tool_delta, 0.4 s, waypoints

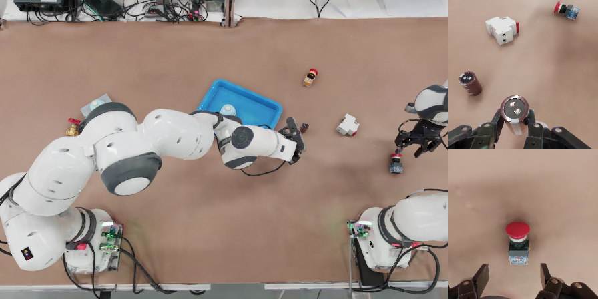R 690 955 331, -7 91 -41, 99 0 -16, 64. L 276 965 356, 67 73 17, 27 -3 -96, 29. Camera 1045, 0 94 35, 100 0 0

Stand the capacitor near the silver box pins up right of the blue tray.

R500500500500500500501 L511495509502503502471
